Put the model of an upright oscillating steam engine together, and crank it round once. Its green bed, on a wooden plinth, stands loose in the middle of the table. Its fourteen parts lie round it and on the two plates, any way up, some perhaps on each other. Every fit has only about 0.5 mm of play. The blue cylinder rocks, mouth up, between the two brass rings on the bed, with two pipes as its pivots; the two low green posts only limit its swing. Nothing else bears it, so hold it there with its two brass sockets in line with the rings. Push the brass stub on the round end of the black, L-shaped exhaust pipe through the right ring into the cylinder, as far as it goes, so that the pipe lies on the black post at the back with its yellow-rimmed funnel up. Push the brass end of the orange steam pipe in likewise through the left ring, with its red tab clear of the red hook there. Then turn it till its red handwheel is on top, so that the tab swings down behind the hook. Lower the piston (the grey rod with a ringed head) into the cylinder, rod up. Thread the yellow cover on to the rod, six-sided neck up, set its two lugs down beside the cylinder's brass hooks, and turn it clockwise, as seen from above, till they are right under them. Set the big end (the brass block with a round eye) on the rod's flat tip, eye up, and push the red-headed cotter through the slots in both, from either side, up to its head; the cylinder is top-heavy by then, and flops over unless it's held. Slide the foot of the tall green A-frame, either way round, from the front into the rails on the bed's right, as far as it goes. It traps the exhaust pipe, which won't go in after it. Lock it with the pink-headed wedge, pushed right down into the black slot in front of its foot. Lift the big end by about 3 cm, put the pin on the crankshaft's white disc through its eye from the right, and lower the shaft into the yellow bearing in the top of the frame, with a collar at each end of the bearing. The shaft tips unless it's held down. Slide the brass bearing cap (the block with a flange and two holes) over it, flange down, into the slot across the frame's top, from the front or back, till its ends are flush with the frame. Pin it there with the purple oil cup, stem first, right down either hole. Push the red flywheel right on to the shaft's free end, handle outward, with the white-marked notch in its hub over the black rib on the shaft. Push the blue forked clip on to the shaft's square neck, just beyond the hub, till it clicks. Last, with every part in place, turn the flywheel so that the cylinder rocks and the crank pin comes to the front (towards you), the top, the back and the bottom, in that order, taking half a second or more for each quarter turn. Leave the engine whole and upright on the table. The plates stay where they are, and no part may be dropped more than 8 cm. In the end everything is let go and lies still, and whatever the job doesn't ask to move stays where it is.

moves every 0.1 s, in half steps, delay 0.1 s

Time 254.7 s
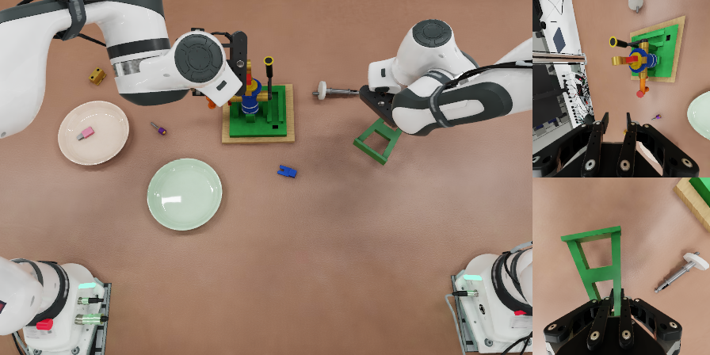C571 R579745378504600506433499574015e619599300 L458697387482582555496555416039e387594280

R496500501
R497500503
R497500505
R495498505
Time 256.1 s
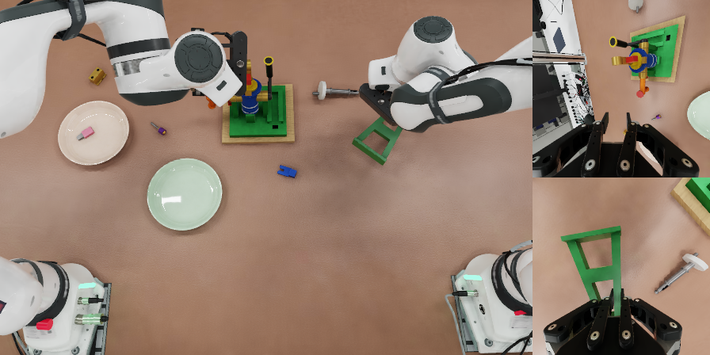C571 R579745377503600503434500575015e619599300 L458697387482582555496555416039e387594280

R460484489483558506490
R448478489477572506490
R443476486472582505490
R439474487468586504490
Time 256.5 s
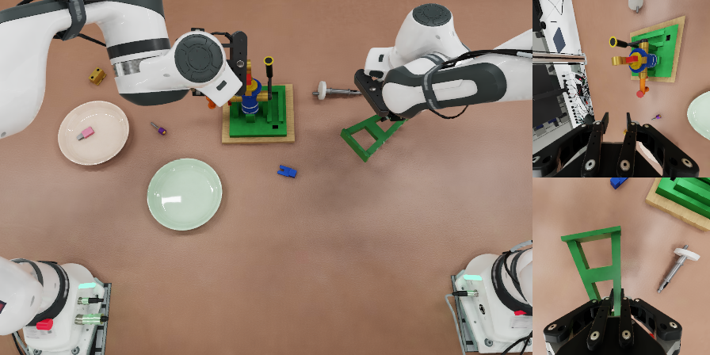C571 R573741374498600492458506590015e619600301 L458697387482582555496555416039e387594280

R439474489466588503490
R439474489463588501490
R439476489463590499490
R439476489460588498490
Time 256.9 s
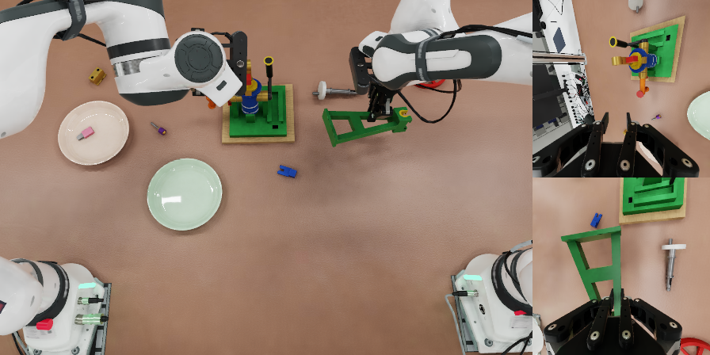C571 R563736371488596476500524597015e618601302 L458697387482582555496555416039e387594280

R442474490458588496490
R444474489453586495490
R444474491451586494490
R444474491449584494490
